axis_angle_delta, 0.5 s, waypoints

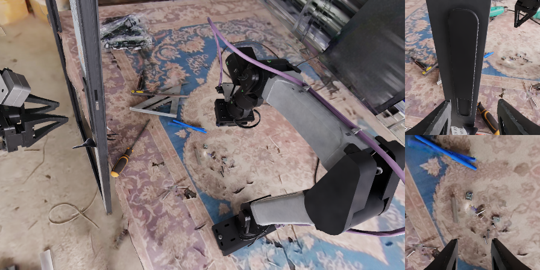R 281 -267 178, 18 0 -98, -20 -98 -4, 28. L 343 129 281, 24 -90 -37, -96 -27 3, 39. Camera 22 23 675, 40 -36 -84, -38 -90 20

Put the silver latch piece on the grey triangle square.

right position: 0.5 0.8 -6.7; rotation: 0.04 0.70 -0.71 10.6; gripper: 2.7
left position: -0.9 3.1 0.4; rotation: 0.36 0.17 0.92 14.4; gripper: 3.8
